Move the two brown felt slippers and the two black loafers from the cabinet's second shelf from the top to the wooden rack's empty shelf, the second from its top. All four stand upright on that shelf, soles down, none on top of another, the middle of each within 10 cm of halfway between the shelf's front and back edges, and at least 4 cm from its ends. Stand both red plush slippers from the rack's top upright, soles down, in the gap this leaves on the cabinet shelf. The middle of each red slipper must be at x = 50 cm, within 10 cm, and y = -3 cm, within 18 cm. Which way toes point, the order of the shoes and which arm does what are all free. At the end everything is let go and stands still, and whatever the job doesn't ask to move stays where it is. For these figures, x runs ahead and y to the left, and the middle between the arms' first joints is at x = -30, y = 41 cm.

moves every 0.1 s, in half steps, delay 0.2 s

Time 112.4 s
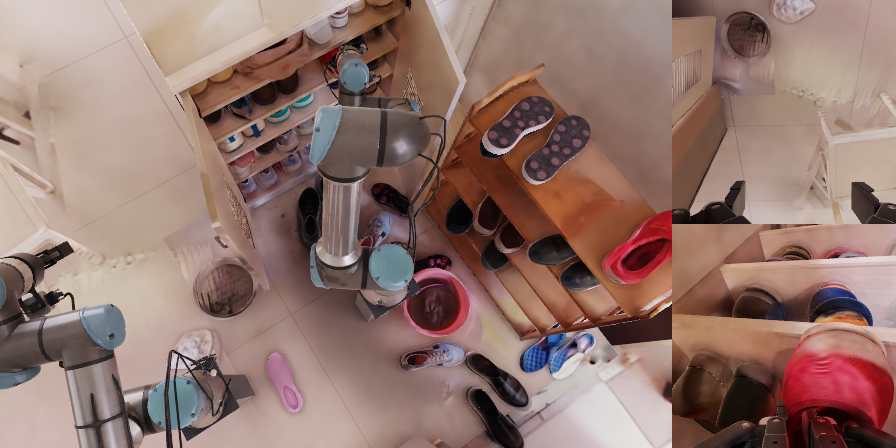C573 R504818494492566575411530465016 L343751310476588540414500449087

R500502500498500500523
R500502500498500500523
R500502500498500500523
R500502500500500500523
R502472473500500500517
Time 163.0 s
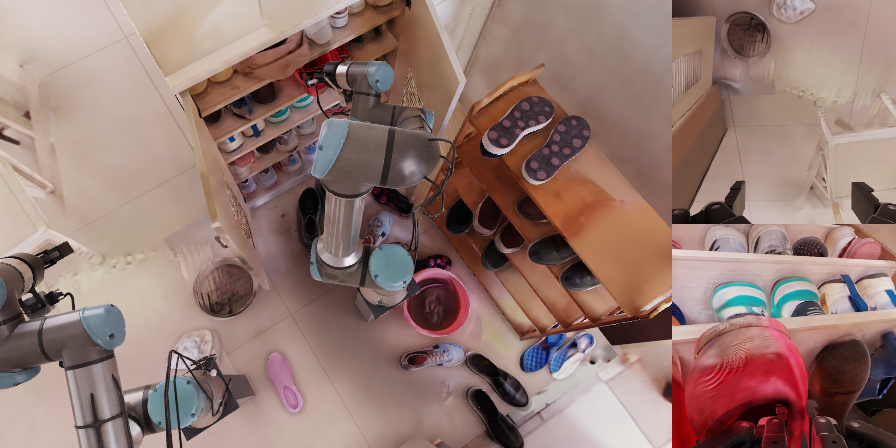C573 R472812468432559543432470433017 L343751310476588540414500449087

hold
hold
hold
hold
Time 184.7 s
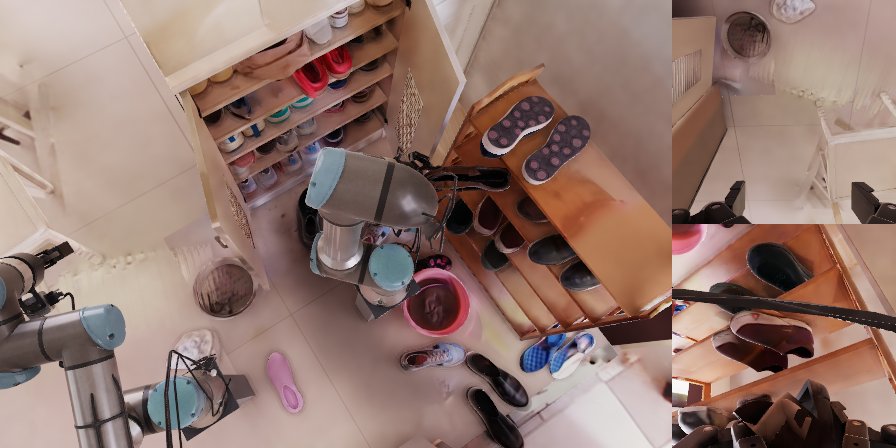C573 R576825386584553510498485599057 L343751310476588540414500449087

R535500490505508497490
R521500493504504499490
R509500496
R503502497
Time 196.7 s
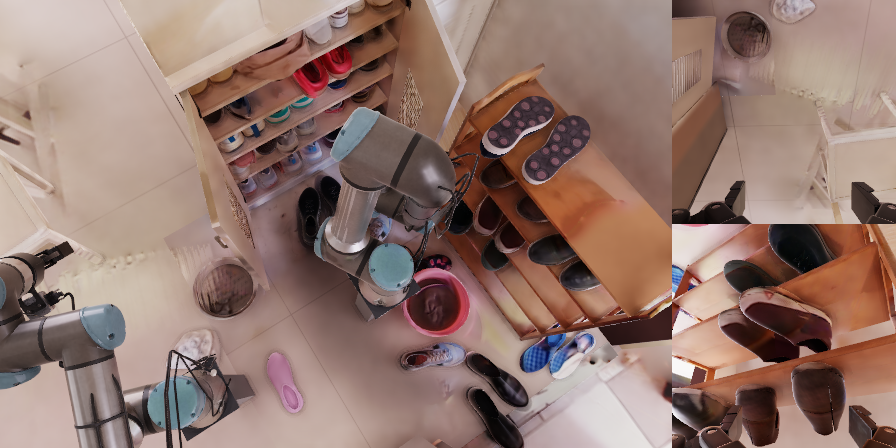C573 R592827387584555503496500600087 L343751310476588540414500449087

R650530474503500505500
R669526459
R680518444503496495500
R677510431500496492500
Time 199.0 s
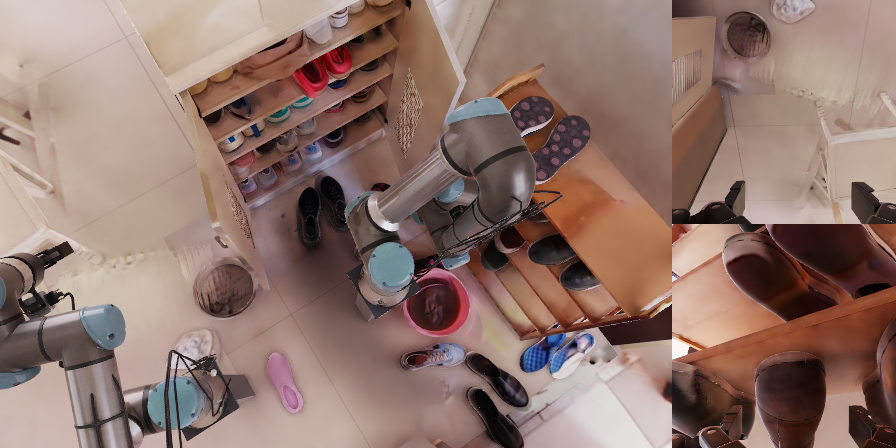C573 R638834372585552505494500600087 L343751310476588540414500449087

R529530501
R527528502
R525526502
R521520501
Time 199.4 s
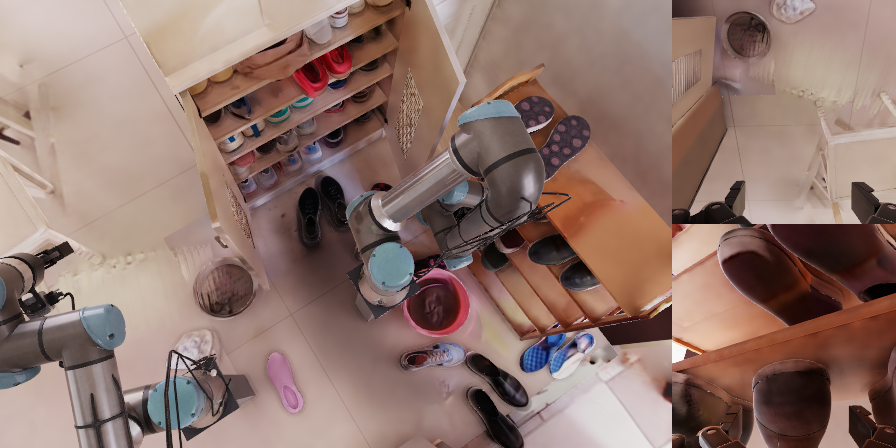C573 R642838372585552505494500600087 L343751310476588540414500449087

R521514501
R519510502
R519506502
R519506502
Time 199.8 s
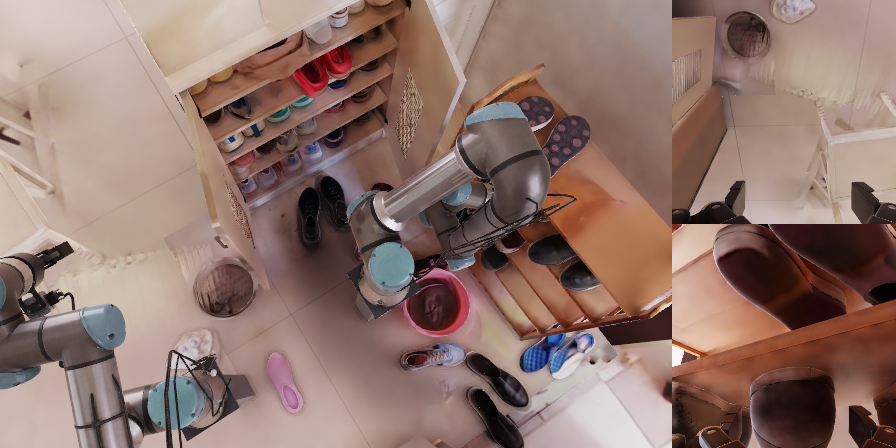C573 R644840372585552505494500600087 L343751310476588540414500449087

R518504500
R516504500
R516504500
R515504501
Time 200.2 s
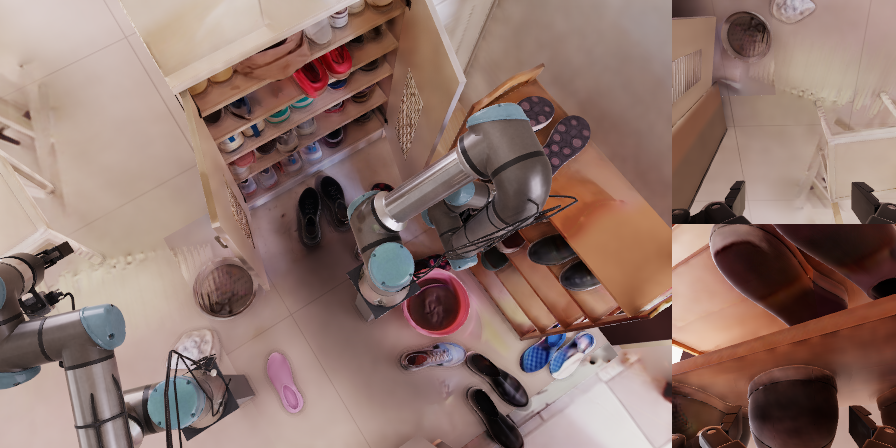C573 R647841372586551505494500600087 L343751310476588540414500449087

R513504501
R511502502
R511502502
R508502500
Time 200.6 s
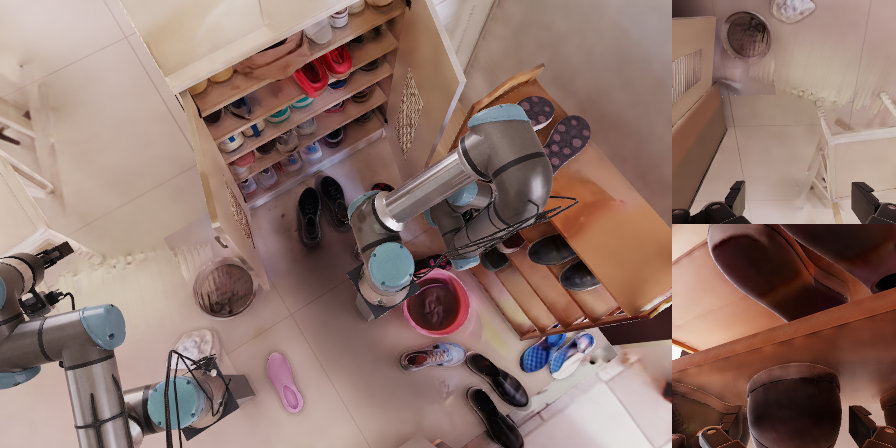C573 R649841372586551505494500600087 L343751310476588540414500449087

R508502500
R508502500
R508502500
R508502500
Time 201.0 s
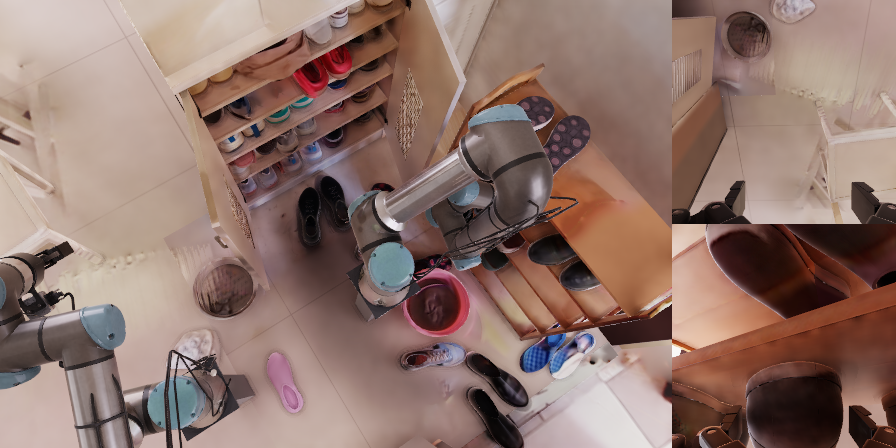C573 R650841373586552505494500600087 L343751310476588540414500449087

R508502500
R508502500
R508502500
R508502500
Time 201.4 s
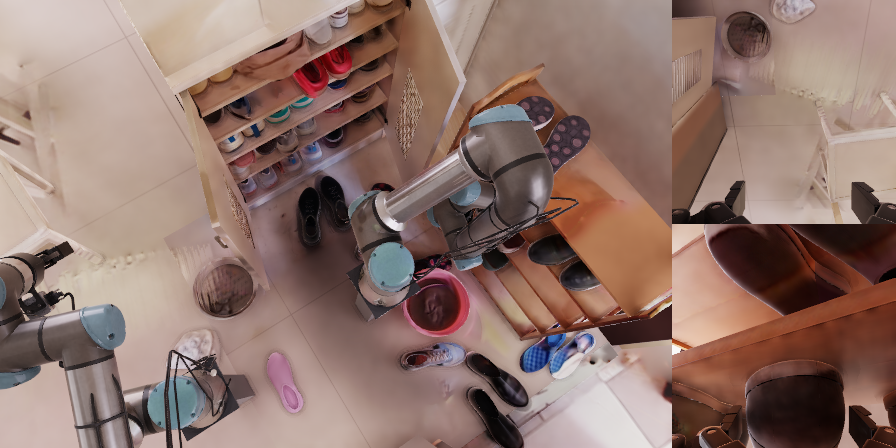C573 R651841373586551505494500600087 L343751310476588540414500449087

R506502501
R504502501
hold
hold
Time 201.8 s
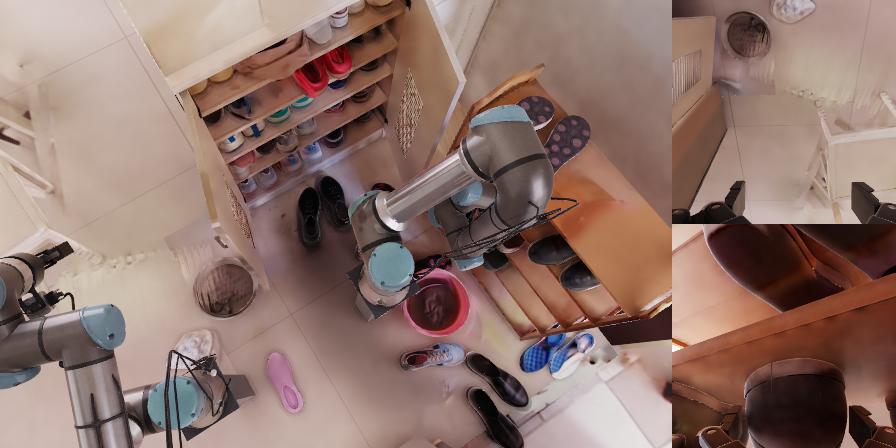C573 R652841373586551505494500600087 L343751310476588540414500449087

hold
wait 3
R500500500500498500488
R500500500500498500488
R500500500500498500488
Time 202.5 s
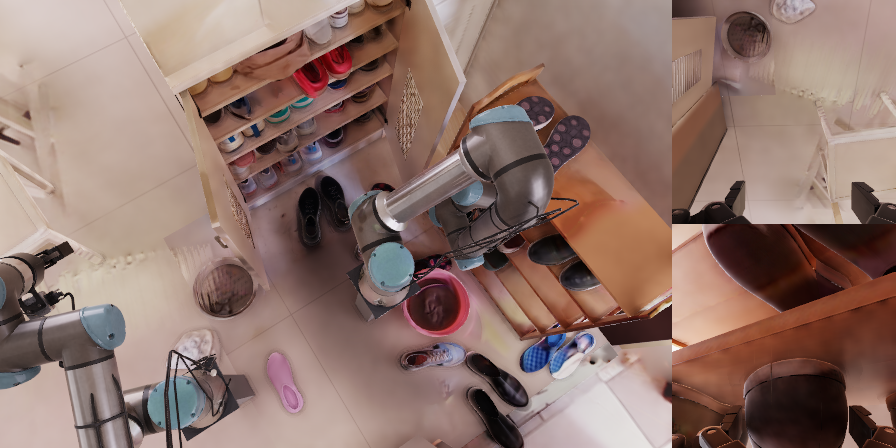C573 R652842373585552505494500600087 L343751310476588540414500449087

hold
R487498499
R477498497
R466498496
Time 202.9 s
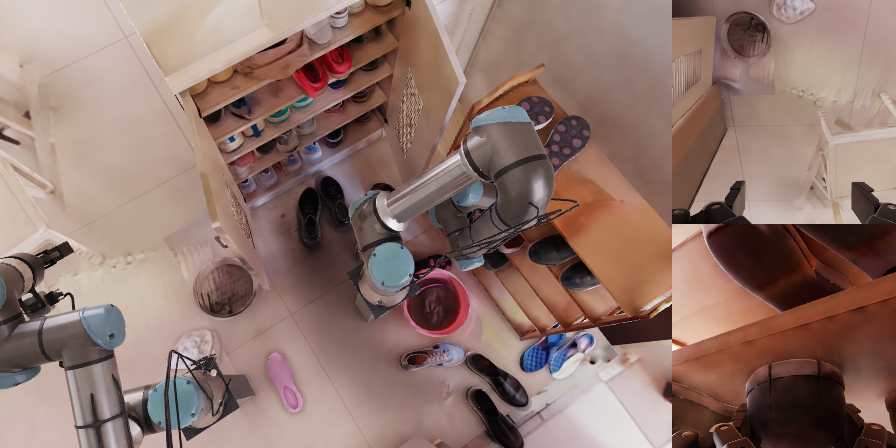C573 R652842373585552506493500600075 L343751310476588540414500449087

R462500497
R460500497
R462500497
R464500496
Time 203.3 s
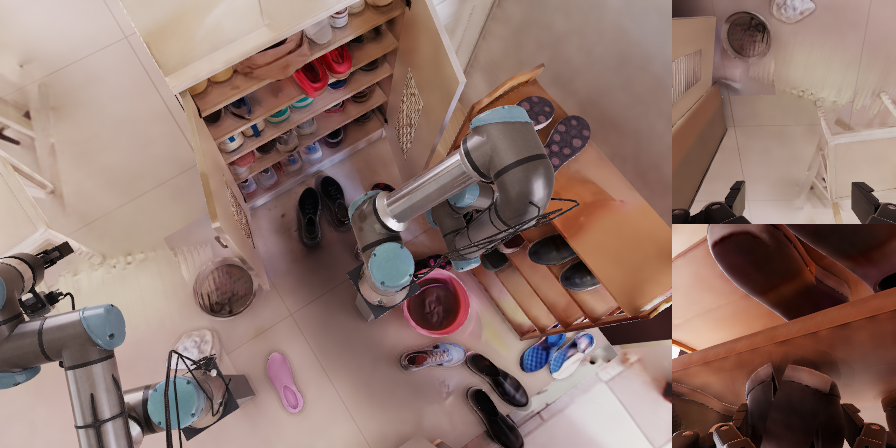C573 R649841372585552506493500600075 L343751310476588540414500449087

R467498498
R470498497
R473498498
R477500499
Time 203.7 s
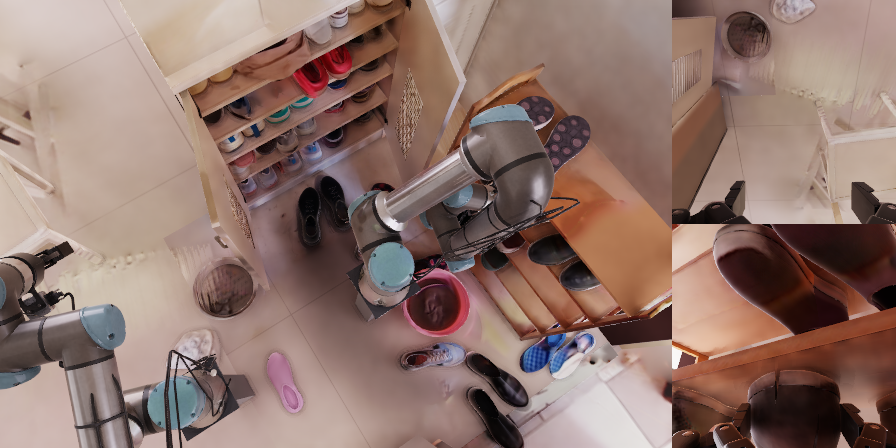C573 R645841372585552506493500600075 L343751310476588540414500449087

R479500499
R481500498
R483500498
R484500500
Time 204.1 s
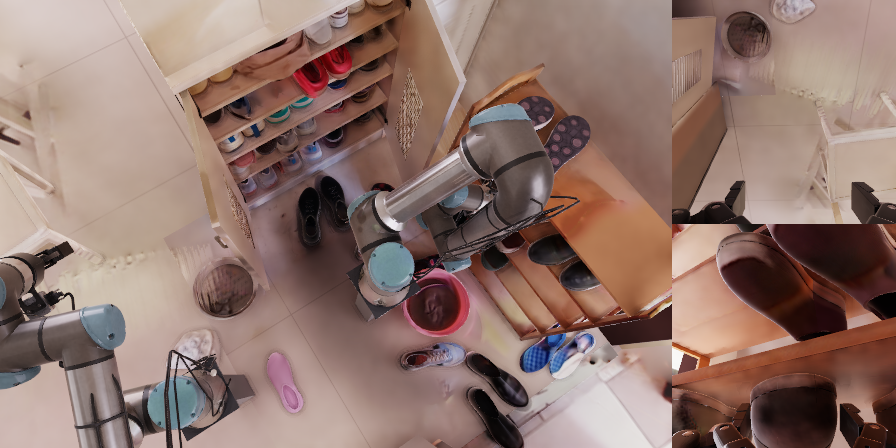C573 R642841371585552506493500600075 L343751310476588540414500449087

R485500499
R487500499
R487500499
R489500498
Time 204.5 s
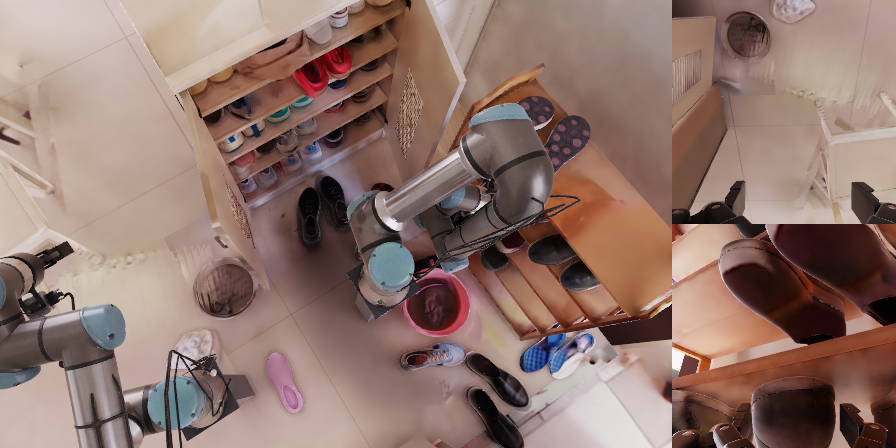C573 R640841371585552506493500600075 L343751310476588540414500449087

R490500500
R490500500
R490498500
R490498500
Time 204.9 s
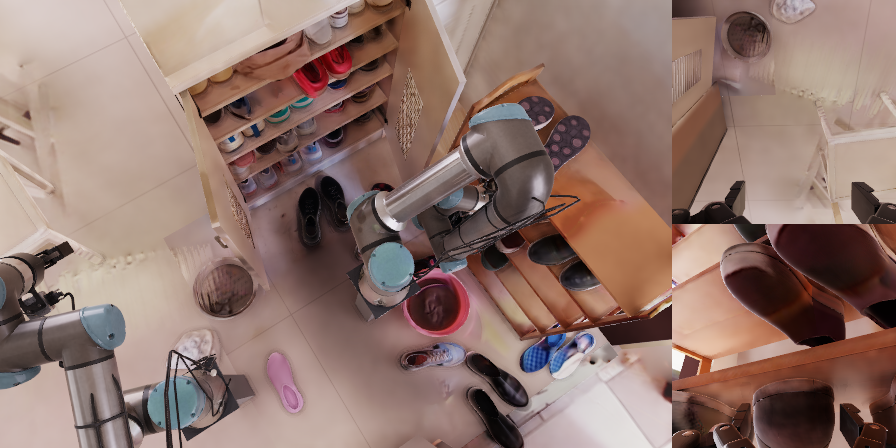C573 R639841371585552506493500600075 L343751310476588540414500449087

R492500500
R492500500
R492500500
R492500500
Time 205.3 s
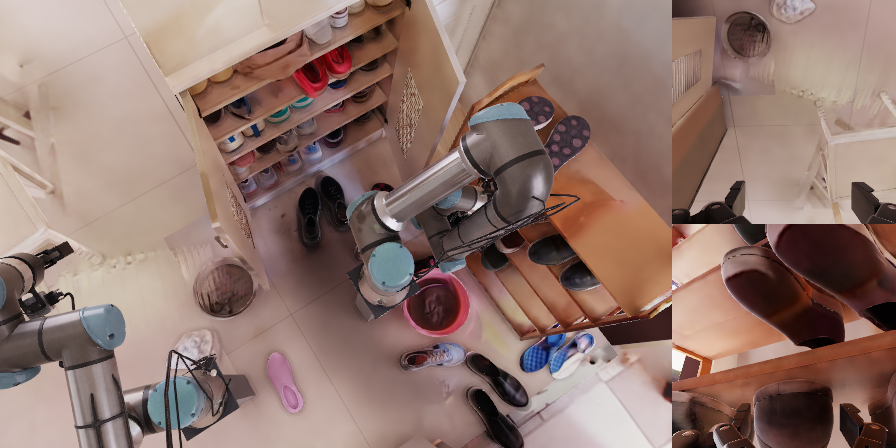C573 R638841371585552506493500600075 L343751310476588540414500449087

R490500500
R492500500
R494500499
hold
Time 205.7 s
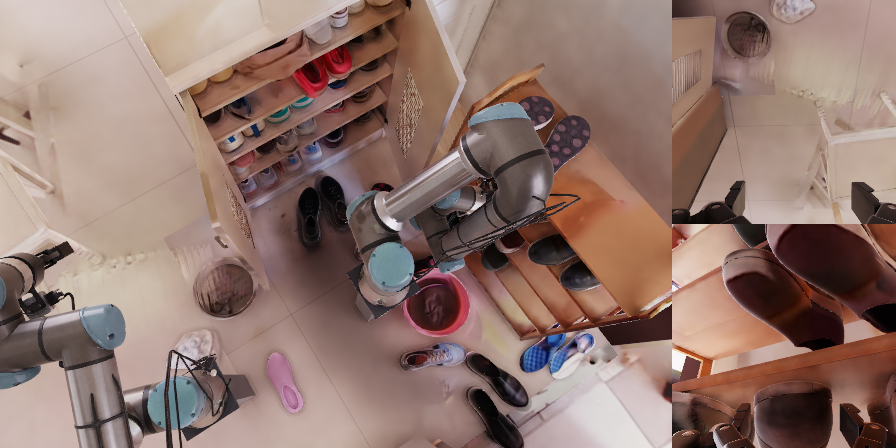C573 R637841371585552506493500600075 L343751310476588540414500449087

hold
hold
hold
R511504503498504499512
R522508505496508499512
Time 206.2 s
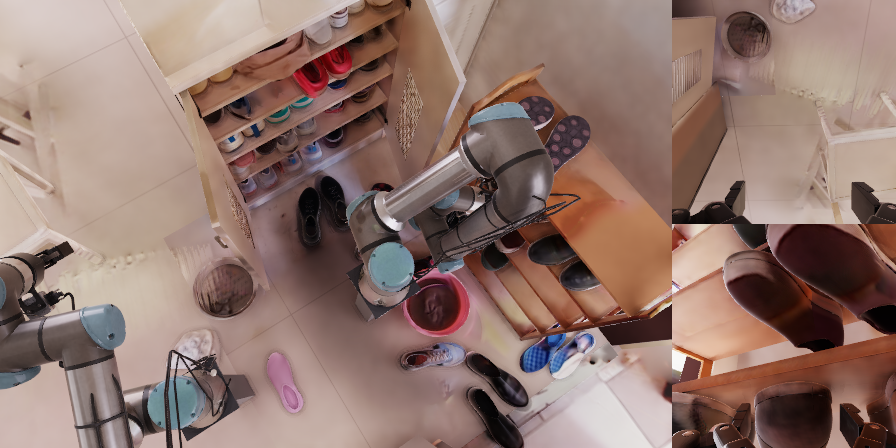C573 R636841371585552506493500600075 L343751310476588540414500449087

R531510507495510497512
R534512506493510498512
R534512506495510497500
R532512507495508497500
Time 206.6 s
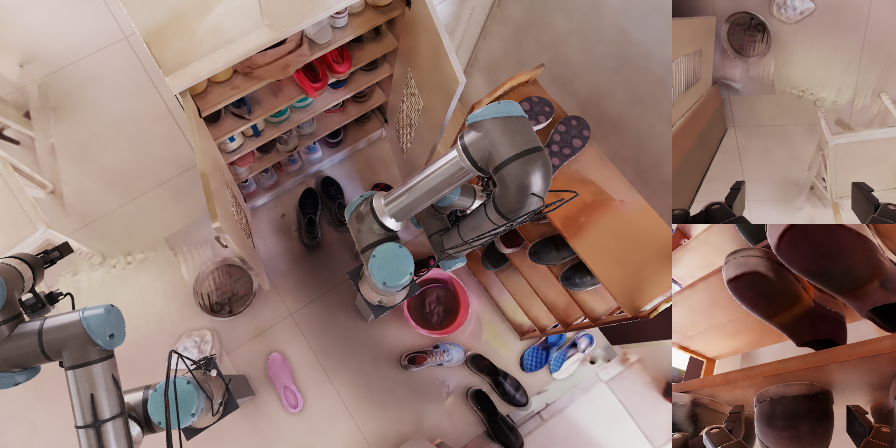C573 R638842371586551503496501600085 L343751310476588540414500449087

R531510507496508499500
R526510506496506499500
R524506505
R523506503
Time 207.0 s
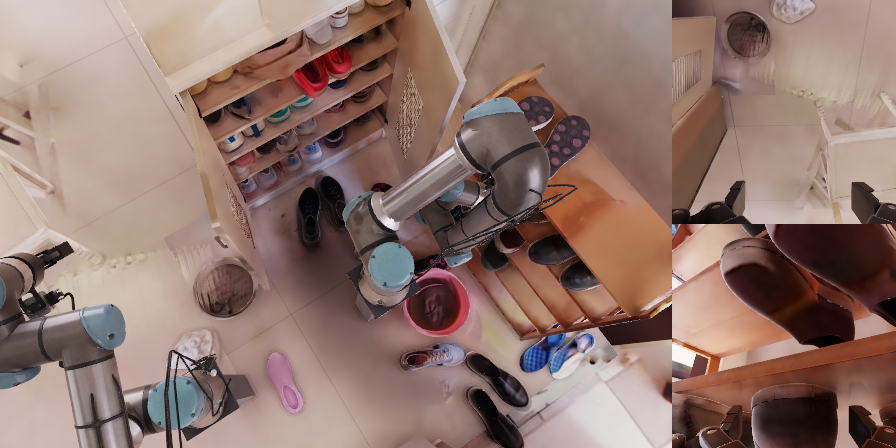C573 R642843372586550499499503600087 L343751310476588540414500449087

R521504501
R520502499
R518502500
R518502498
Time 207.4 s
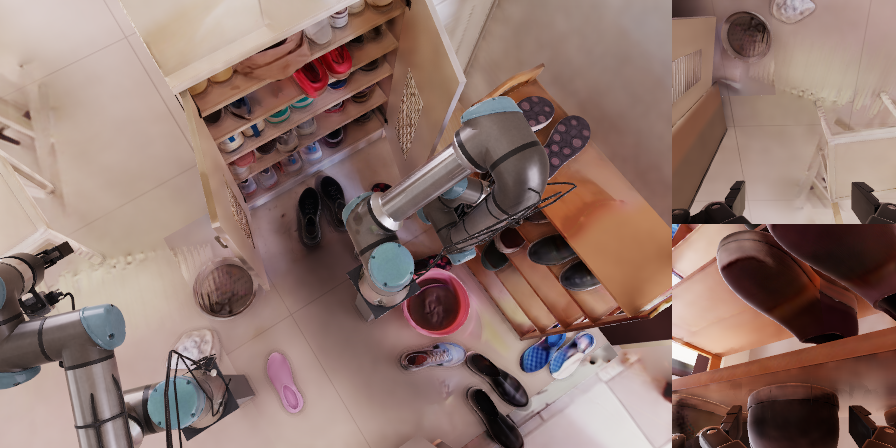C573 R644844372586550497501504600087 L343751310476588540414500449087

R516502500
R516500498
R514500499
R512500499
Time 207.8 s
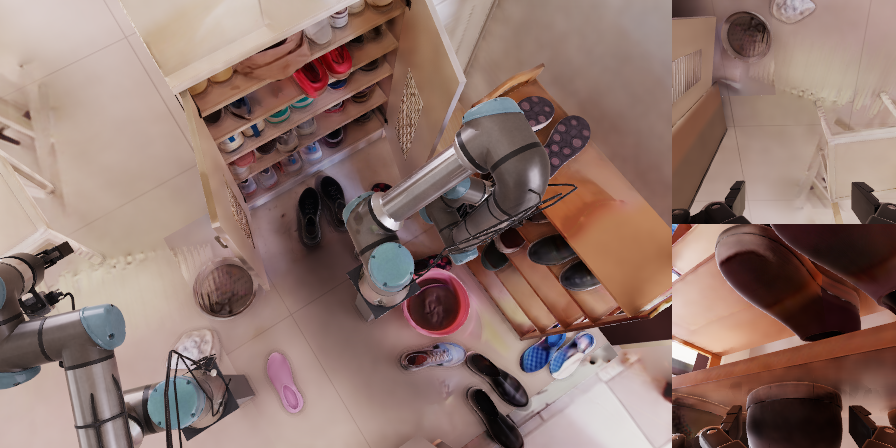C573 R646844372586550497501505600087 L343751310476588540414500449087

R512500499
R512500499
R512500499
R510500500
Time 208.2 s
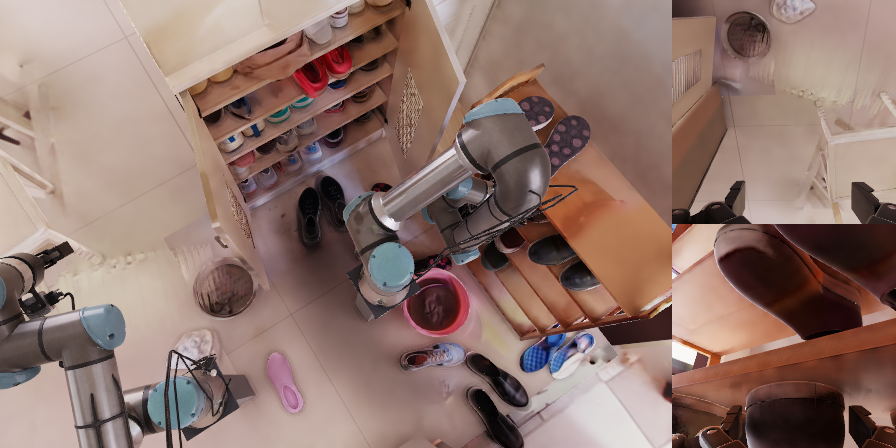C573 R647844372586550497501505600087 L343751310476588540414500449087

R510500500
R510500500
R510500500
R510500500
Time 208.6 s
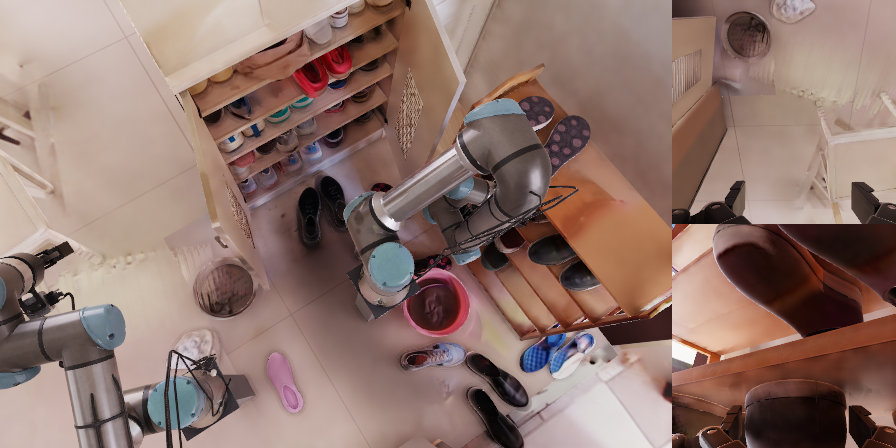C573 R649844372586550497501505600087 L343751310476588540414500449087

R510500500
R510500500
R508500500
R506500499
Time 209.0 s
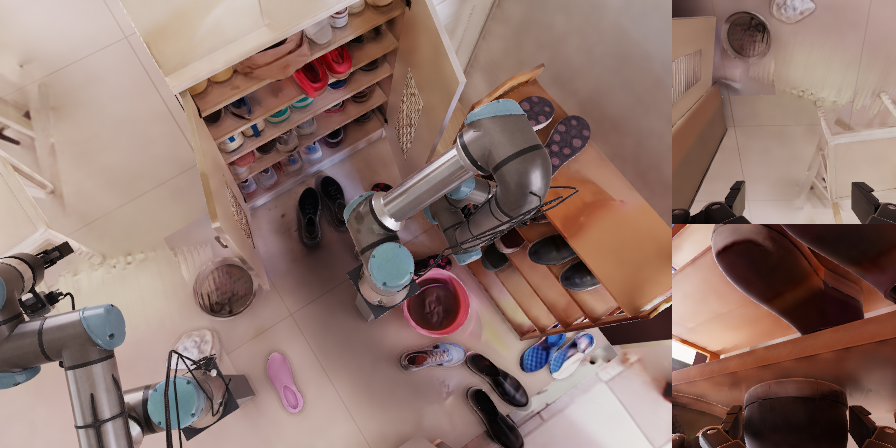C573 R649844372586550497501505600087 L343751310476588540414500449087

R504500499
hold
hold
hold
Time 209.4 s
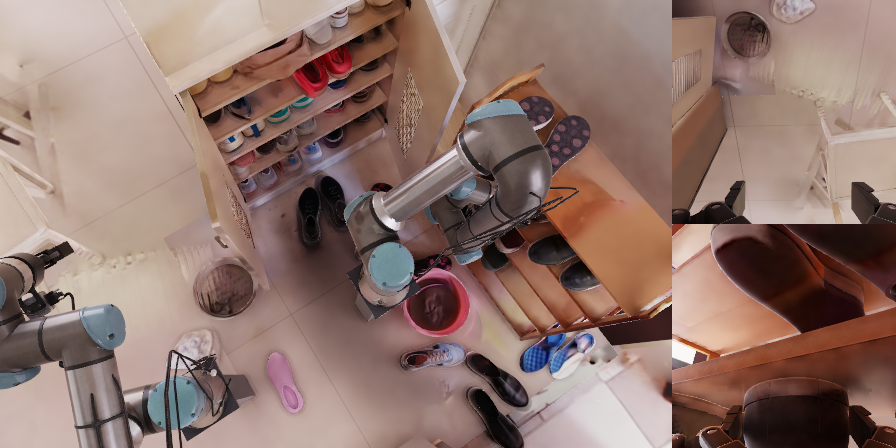C573 R650844372586550497501505600087 L343751310476588540414500449087

hold
hold
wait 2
R500498500500500500460
R500498500500500500460
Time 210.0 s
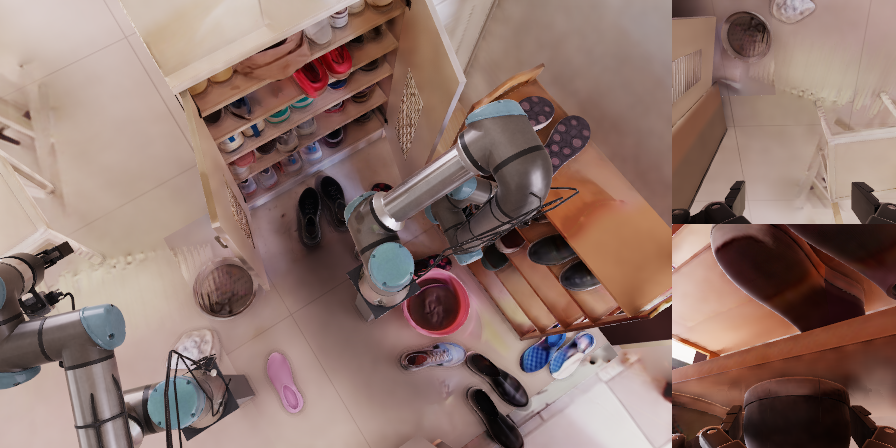C573 R650844372586550497501505600087 L343751310476588540414500449087

R500498500500500500460
hold
R500500500500500500460
R500500500500500500460
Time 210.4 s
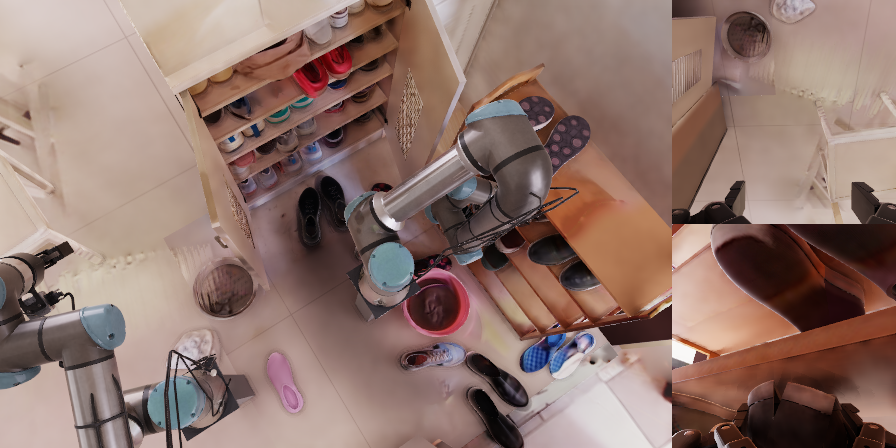C573 R650844372586550497501505600067 L343751310476588540414500449087

R500502500500500500460
R500502500500500500460
hold
hold
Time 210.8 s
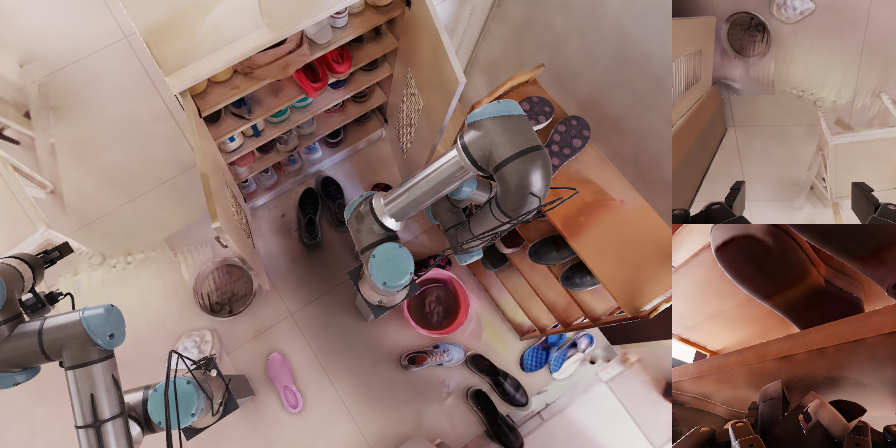C573 R650844372586550497501505600060 L343751310476588540414500449087

hold
hold
hold
hold
